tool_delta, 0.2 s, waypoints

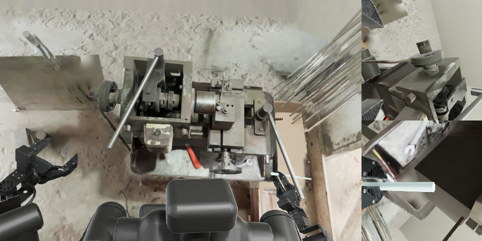R 463 1323 189, -21 42 88, 72 -54 43, 12. L -387 923 230, 35 58 74, 90 2 -44, 108. Camera 1404, 0 95 33, 100 0 0

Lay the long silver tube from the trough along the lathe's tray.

R517505500496497502488
